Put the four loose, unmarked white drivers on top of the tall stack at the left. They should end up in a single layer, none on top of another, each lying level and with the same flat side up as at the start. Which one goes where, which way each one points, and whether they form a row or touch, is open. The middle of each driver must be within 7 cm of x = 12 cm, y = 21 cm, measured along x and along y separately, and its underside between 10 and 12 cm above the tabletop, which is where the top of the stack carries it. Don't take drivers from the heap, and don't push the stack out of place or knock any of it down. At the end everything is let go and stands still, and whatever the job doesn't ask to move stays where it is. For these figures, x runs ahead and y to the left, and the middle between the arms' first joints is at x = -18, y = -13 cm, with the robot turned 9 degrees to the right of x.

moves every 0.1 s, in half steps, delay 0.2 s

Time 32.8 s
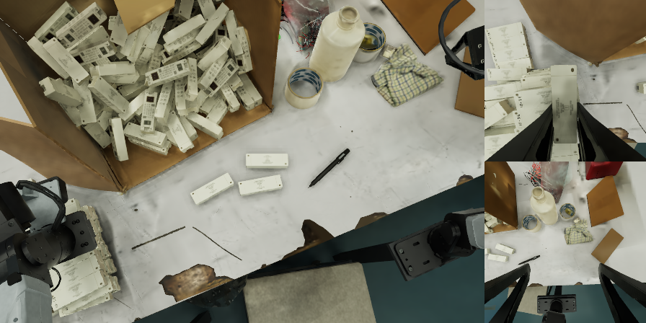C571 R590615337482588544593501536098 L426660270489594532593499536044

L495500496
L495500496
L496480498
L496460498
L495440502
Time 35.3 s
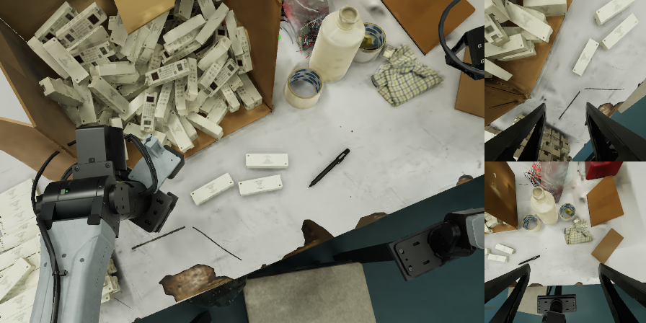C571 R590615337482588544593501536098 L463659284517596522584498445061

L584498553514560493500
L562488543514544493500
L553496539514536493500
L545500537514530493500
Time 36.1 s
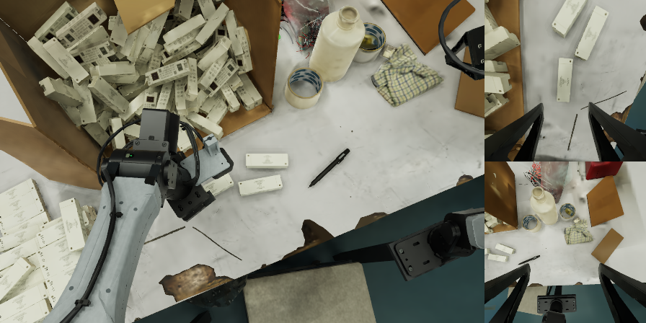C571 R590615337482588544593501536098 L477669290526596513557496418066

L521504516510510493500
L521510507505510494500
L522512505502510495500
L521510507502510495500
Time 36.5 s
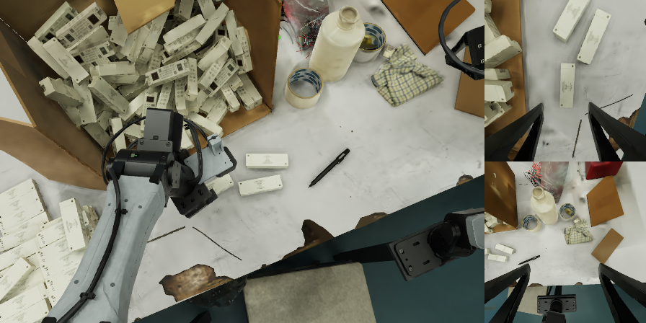C571 R590615337482588544593501536098 L478672292526595516555499416066

L523510508505510494500
L521506507505508494500
L522498505505508494500
L521494507505508494500
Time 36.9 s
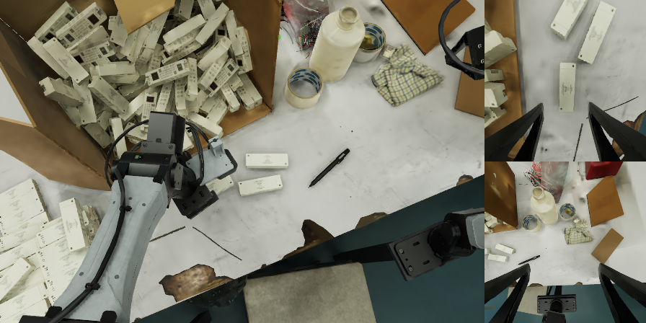C571 R590615337482588544593501536098 L479675292526595515555499416066

L520492509505508494500
L520490509505508494500
L520490509505508494500
L516490507504508495500
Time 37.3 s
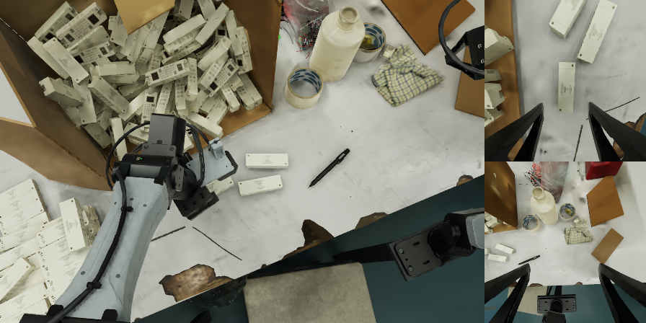C571 R590615337482588544593501536098 L479675292526595515554498416066

L510492507503506497500
L505492509
L503492508
L502492510
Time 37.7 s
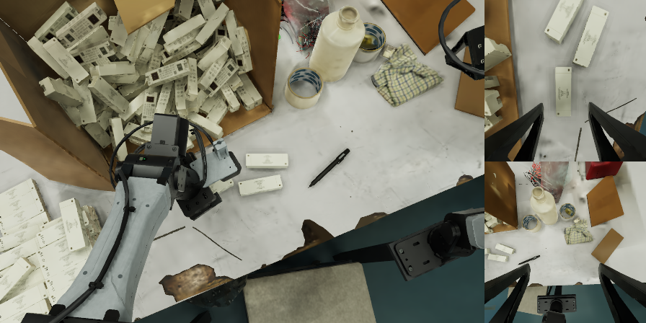C571 R590615337482588544593501536098 L481675292529595515551498414066

L501492507
L500496504
hold
hold
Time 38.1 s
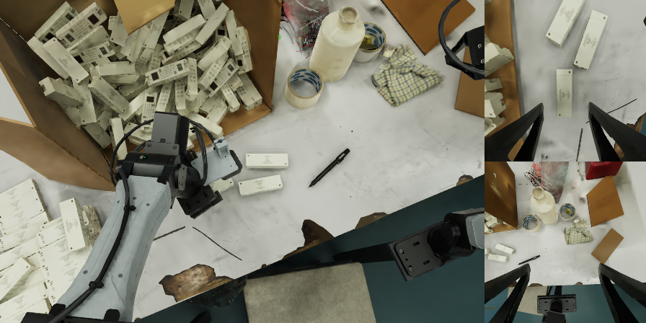C571 R590615337482588544593501536098 L481674293529594516551499414066

hold
L499518502
L498534504
L497546497497502501500
L497546483491502500500
L497544477491502500500
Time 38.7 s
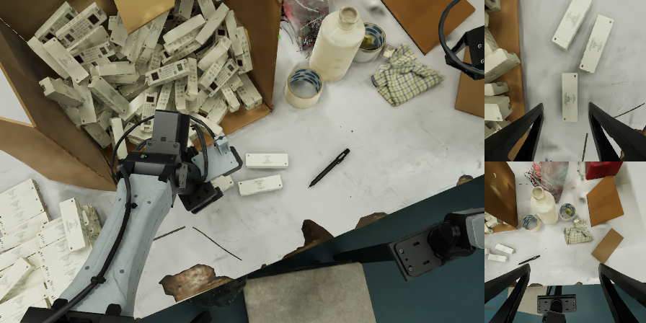C571 R590615337482588544593501536098 L481676296529594519551502414066

L496540480494500499500
L496538479494500499500
L496536479491500500500
L496536479493500501500
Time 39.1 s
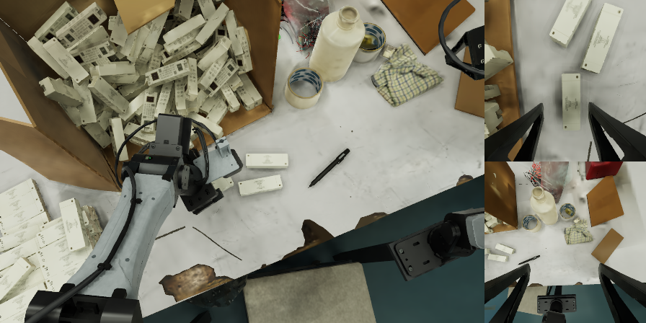C571 R590615337482588544593501536098 L481680296530594519550501413066

L496536480494500499500
L495536478493498501500
L495530478491498500500
L495522478491498500500
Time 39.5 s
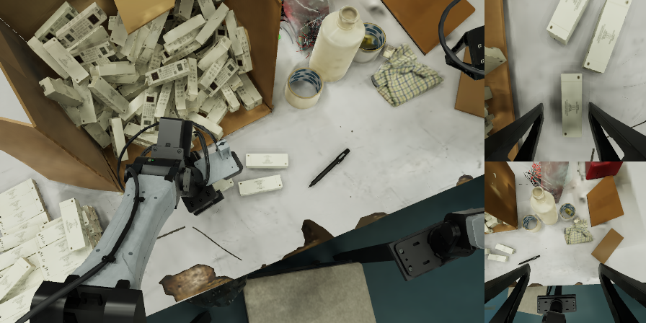C571 R590615337482588544593501536098 L481683296530594519550501413066

L496518480494498499500
L496518480494498499500
L496518480494498499500
L496516479494498499500
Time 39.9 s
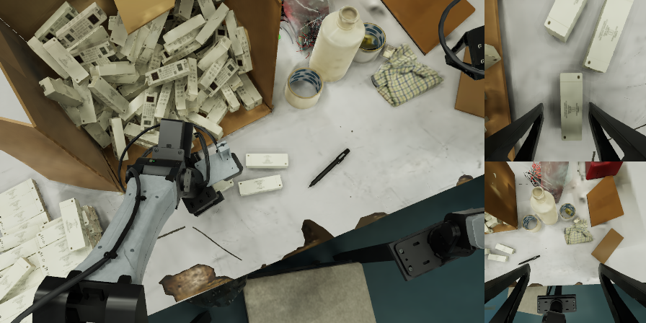C571 R590615337482588544593501536098 L481684296530594518550501413066

L496512485
L497506492
hold
hold
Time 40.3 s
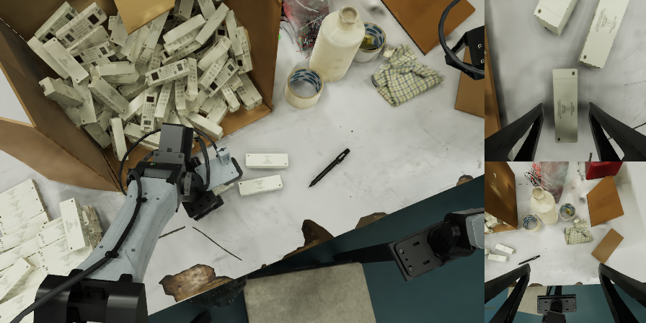C571 R590615337482588544593501536098 L481686293530594516550499413066

hold
L498500499500500500460
L500500500500500500460
L500500500500500500472
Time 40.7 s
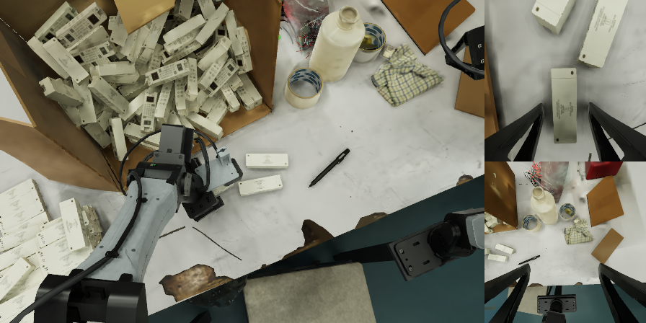C571 R590615337482588544593501536098 L481686293530594515550498413056

L500498500500500500490
L500498500500500500491
L499498502500500500491
hold
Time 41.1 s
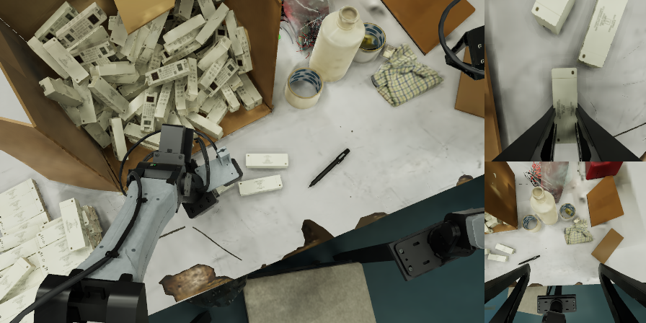C571 R590615337482588544593501536098 L481686293530594515550498413027

L499484502
L499468502
L500438504
L499410513506500501490
L499416526513500499490
L500436530518500499490
L500462520513500501490
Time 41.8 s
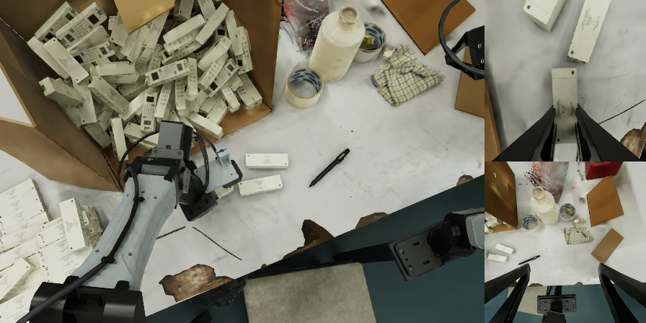C571 R590615337482588544593501536098 L481679291530595511550494413027

L499472513508500501490
L499472513508500501490
L498472514508500501490
L500474515509500500490
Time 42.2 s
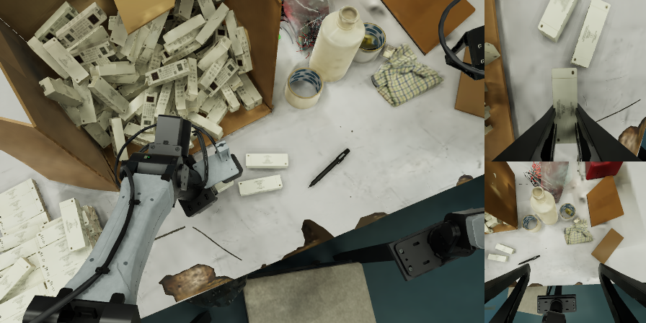C571 R590615337482588544593501536098 L481678292530595512550495413027

L500482511506500501490
L498492504
hold
hold
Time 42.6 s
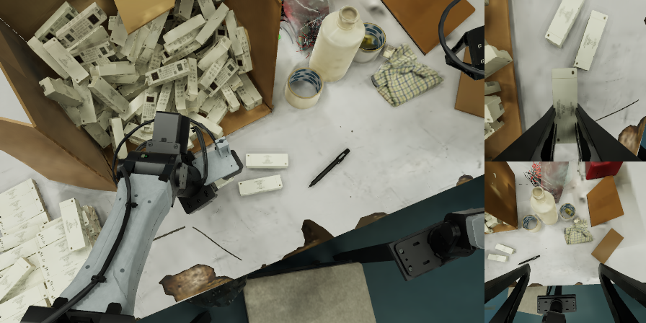C571 R590615337482588544593501536098 L482675293530594515550498413027

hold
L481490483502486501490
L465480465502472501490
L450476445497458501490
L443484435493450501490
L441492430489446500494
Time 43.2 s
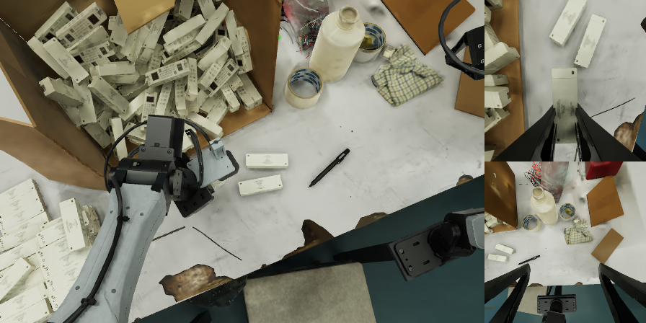C571 R590615337482588544593501536098 L479671291529593521555501417025

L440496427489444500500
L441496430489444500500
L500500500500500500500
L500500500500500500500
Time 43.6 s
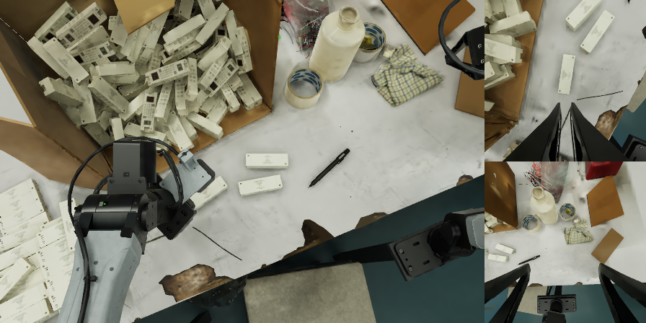C571 R590615337482588544593501536098 L470663281522593529577502436016

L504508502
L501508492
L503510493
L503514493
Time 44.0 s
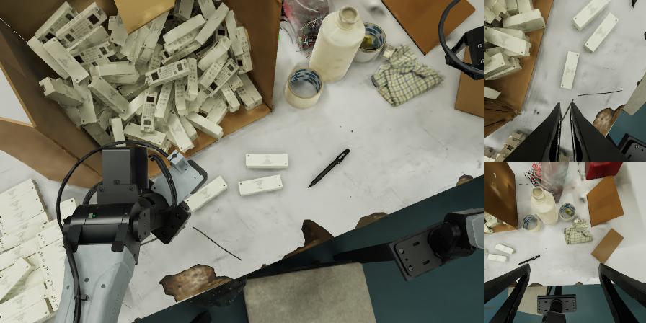C571 R590615337482588544593501536098 L469662281522593531577503436016

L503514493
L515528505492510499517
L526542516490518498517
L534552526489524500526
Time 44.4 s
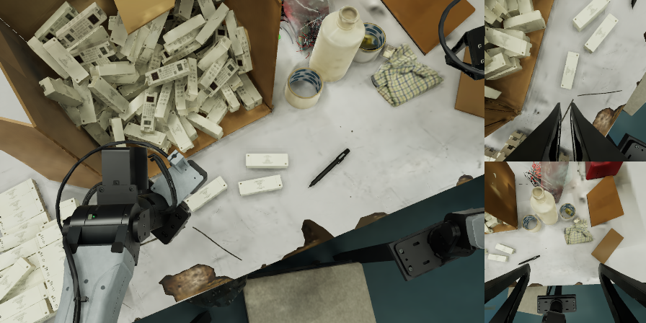C571 R590615337482588544593501536098 L469662281522593531577503436025

L537544530494526499519
L532530532496522498509
L525516528499518497500
L522514525501516498517
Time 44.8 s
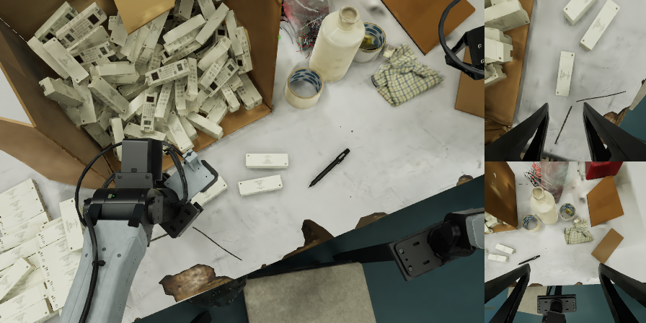C571 R590615337482588544593501536098 L473669284524595523571499429051

L522514523501514498517
L521514522501514498508
L520516520499512497500
L520514520499512497500
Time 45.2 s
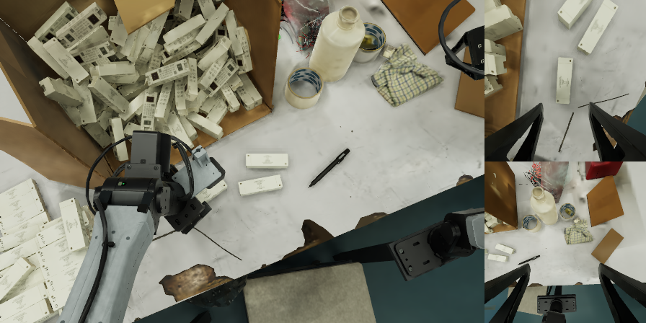C571 R590615337482588544593501536098 L475672286525595520566498425068

L520514520499512497500
L520514520501512498500
L516510518501510498500
L513508515501508498500
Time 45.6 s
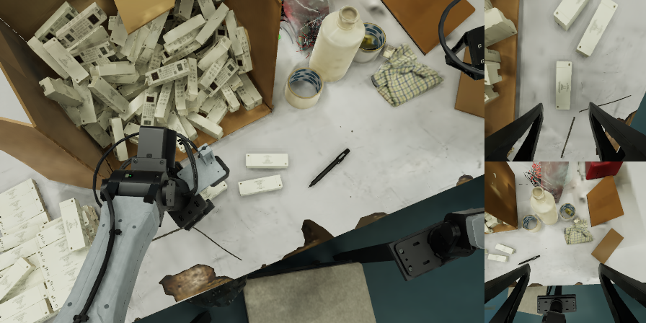C571 R590615337482588544593501536098 L477674288526595518563498422068

L510506511501506498500
L511506509
L511506509
L509506510
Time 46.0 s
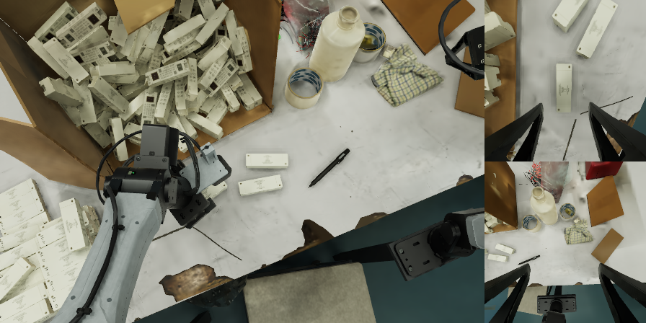C571 R590615337482588544593501536098 L477674288526595518562498421068

L507504508
L505502504
L503500503
hold
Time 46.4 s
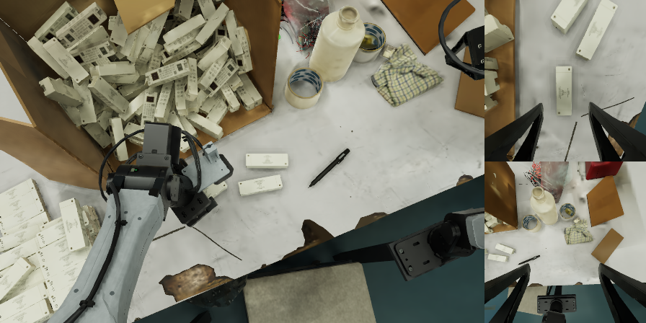C571 R590615337482588544593501536098 L478675289527595517561497420068

hold
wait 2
L501518503
L502532505503500499500
L503544499
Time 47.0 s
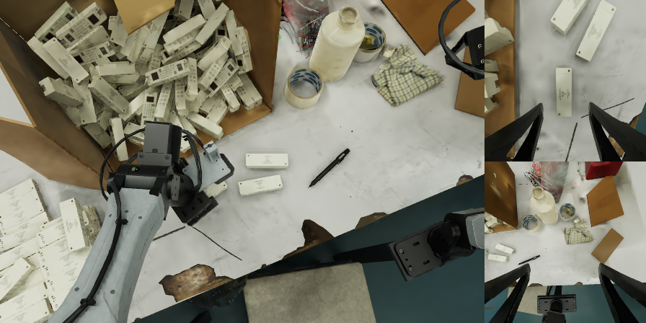C571 R590615337482588544593501536098 L478675290527595518560498420068

L501542483494500499500
L500542476491500500500
L499538478494500499500
L499538478492500499500
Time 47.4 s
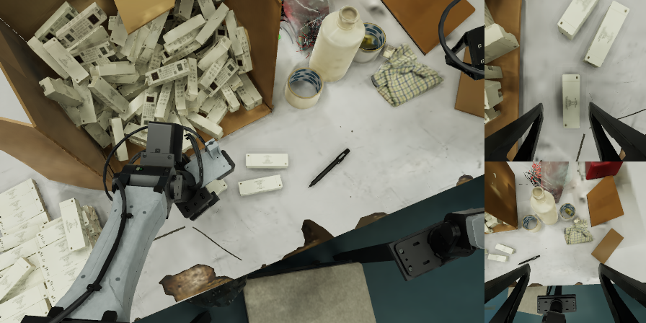C571 R590615337482588544593501536098 L478678293528594522560501420068

L500538476491500500500
L499536478491500500500
L497534477491500500500
L497534477493500501500
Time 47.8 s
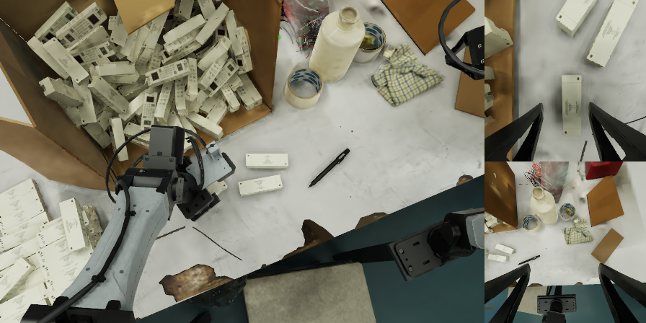C571 R590615337482588544593501536098 L479682293528593522560501420068

L497528477493500501500
L498522475491500500500
L497518477493500501500
L497518477493500501500
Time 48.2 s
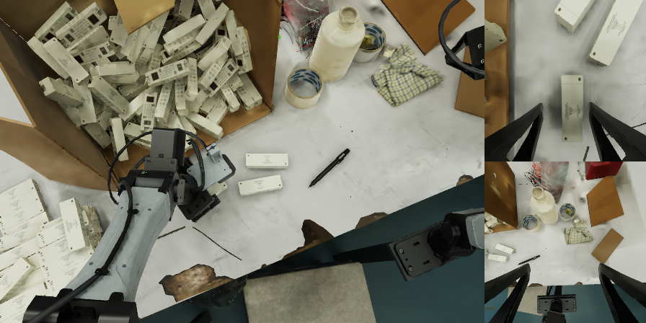C571 R590615337482588544593501536098 L479684293528593522560501420068

L497518477493498501500
L497518477493498501500
L498512484
L500506491
L498502495
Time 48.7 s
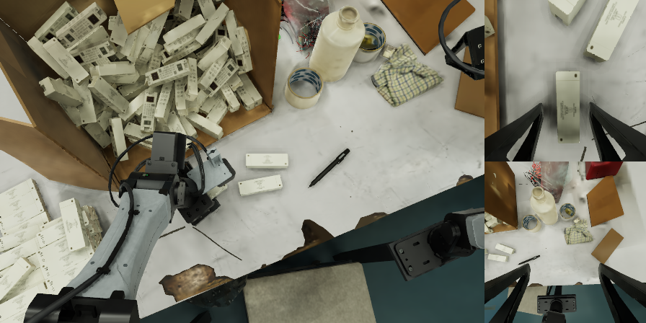C571 R590615337482588544593501536098 L479686291528594519559499420068

hold
hold
hold
L497498501500500500460
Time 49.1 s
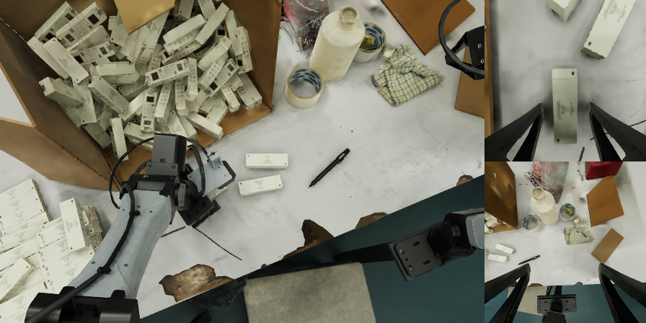C571 R590615337482588544593501536098 L479686290528594519559498420068

L499498502500500500460
L499498502500500500471
L499498502500500500489
L499498502500500500491
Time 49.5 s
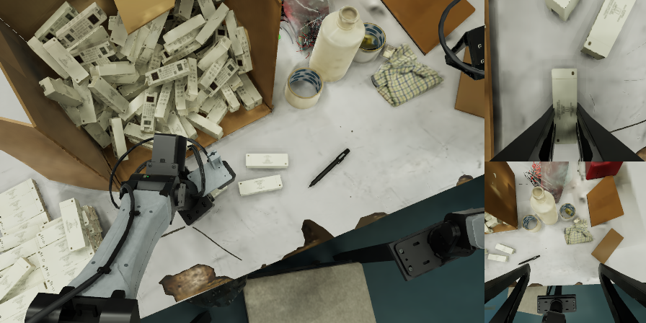C571 R590615337482588544593501536098 L479686290528594519559498420027

L499498502500500500491
L499498502500500500491
L499482502
L499468502
L499438508
L500410515509500500490
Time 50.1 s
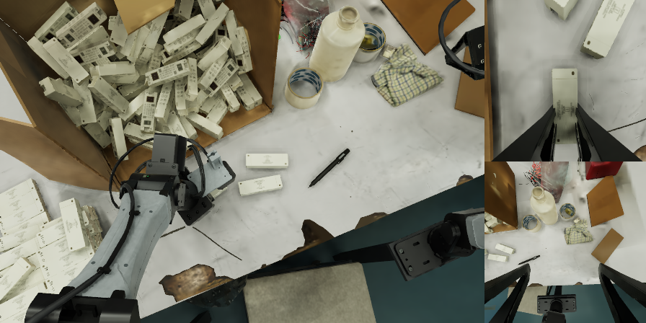C571 R590615337482588544593501536098 L479686289528595516559496420027

L499418526515500500490
L500442529516500498490
L499472517511500500490
L500482511506500501490
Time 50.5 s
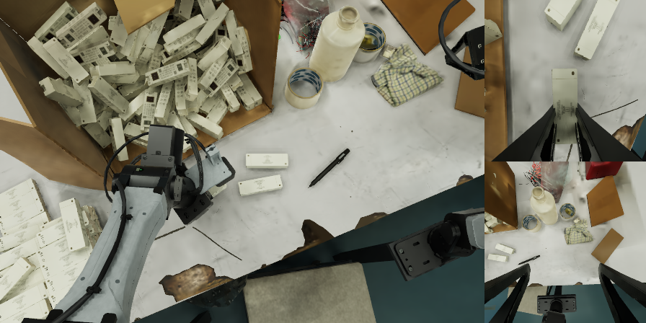C571 R590615337482588544593501536098 L479678289528595516559496420027

L500482511506500501490
L500482511506500501490
L499482513507500499490
L499484508506500501490
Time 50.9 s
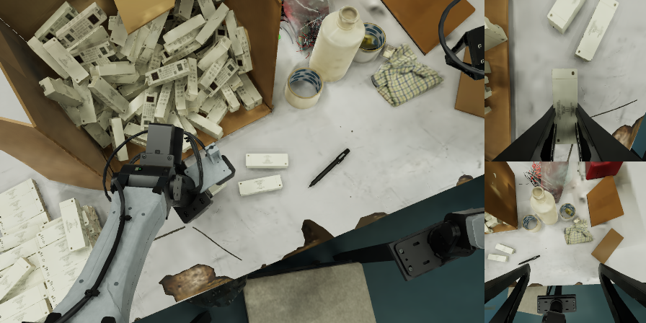C571 R590615337482588544593501536098 L479677289528595516559496420027

L499490506
L500494504
hold
hold
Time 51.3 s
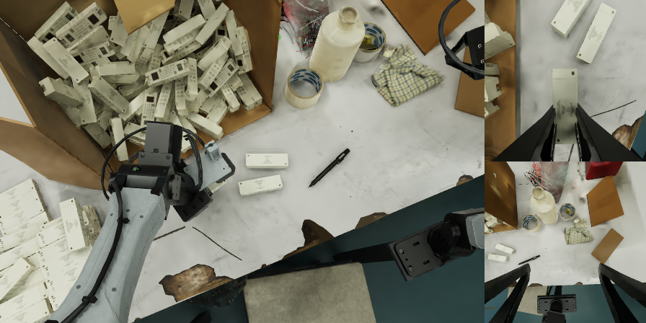C571 R590615337482588544593501536098 L479675291528594519559498420027

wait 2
L482490481500486500490
L466480463500470500490
L454474442498458499490
L443480431494448499490
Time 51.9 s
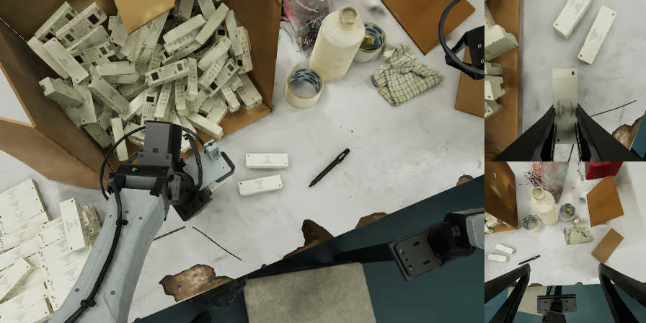C571 R590615337482588544593501536098 L478673290527594521561500421027

L440488429492446499490
L440488429492444499490
L440488429492444499490
L441488430492444499490
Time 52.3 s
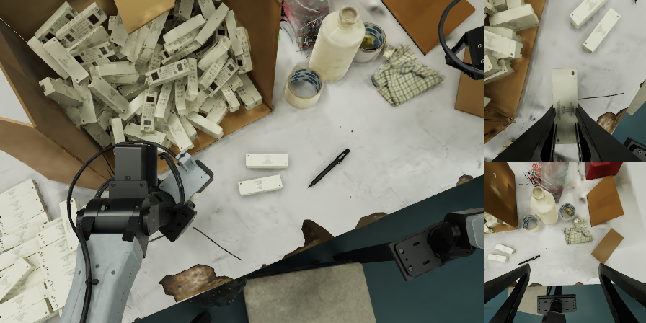C571 R590615337482588544593501536098 L470665281522593529578501437027

L441490432492446499490
L441492432493446497490
L442492433493446497490
L442492433493446497490
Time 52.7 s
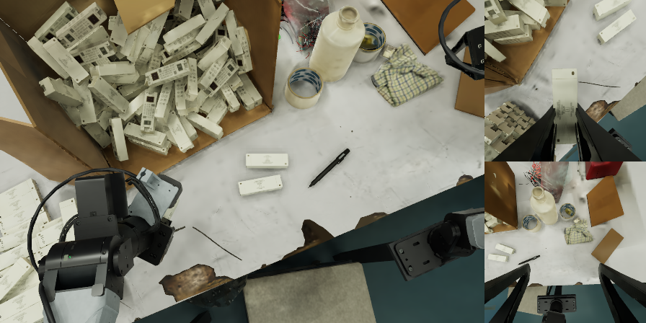C571 R590615337482588544593501536098 L461659271513593534592501461027

L444492433493446497490
L443492435493446497490
L443488437493448497490
L444482440495448498490
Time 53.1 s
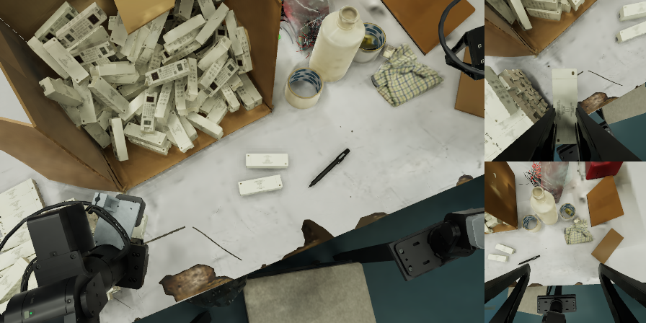C571 R590615337482588544593501536098 L451653259503593536600500492027

L442474443498450499490
L440468447499450502490
L460482467498466499490
L466500474498472499490
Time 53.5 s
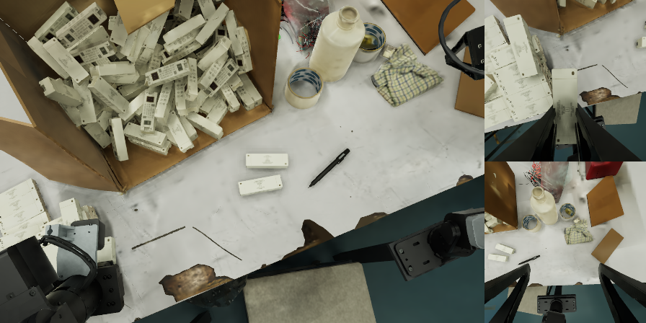C571 R590615337482588544593501536098 L444650250495594534599499517027

L468514475496472498490
L473532481496478498490
L484548491495488496490
L494556495494494493490
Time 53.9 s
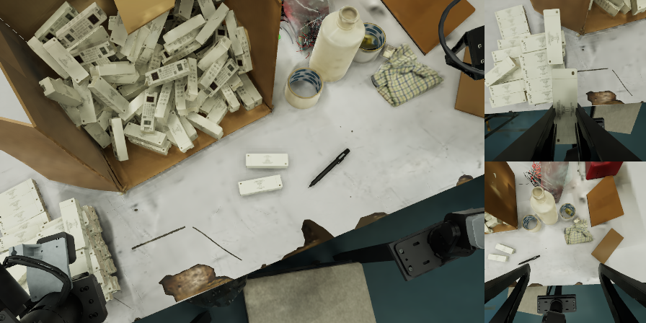C571 R590615337482588544593501536098 L437647246487593534594501534027

L499546493494496493490
L500540496494496495490
L499538497495498496490
L501540498495498496490
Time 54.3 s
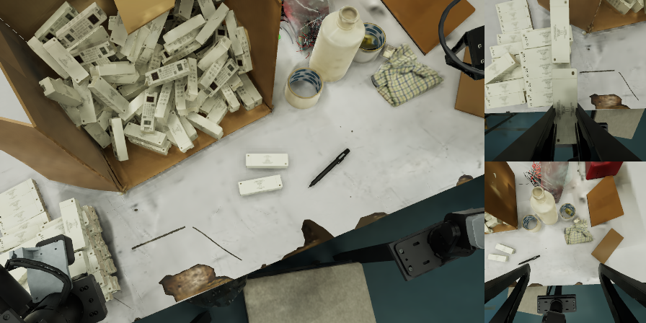C571 R590615337482588544593501536098 L436652246487593533594500535027

L502542496494498495490
L502540496494498495490
L502540496494496495490
L502536496494496493490
